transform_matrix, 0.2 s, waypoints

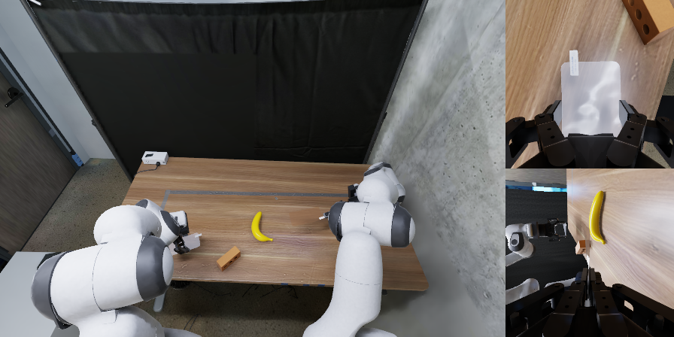R 516 -345 147, -19 93 -33, 3 -33 -94, 2. L 412 288 90, 8 -29 -95, -96 -29 1, 65. Camera -75 18 1103, 67 -2 -74, -1 -100 2
right matrix: 0.982 0.035 -0.186 0.516 0.187 -0.329 0.926 -0.345 -0.029 -0.944 -0.329 0.147; gripper: 0.002
left matrix: 0.278 -0.958 0.077 0.412 -0.913 -0.288 -0.288 0.288 0.298 0.010 -0.955 0.090; gripper: 0.065

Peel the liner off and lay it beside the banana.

right matrix: 0.980 0.056 -0.189 0.514 0.197 -0.306 0.931 -0.362 -0.005 -0.950 -0.311 0.110; gripper: 0.000
left matrix: 0.280 -0.957 0.073 0.406 -0.924 -0.290 -0.248 0.297 0.259 0.002 -0.966 0.045; gripper: 0.054
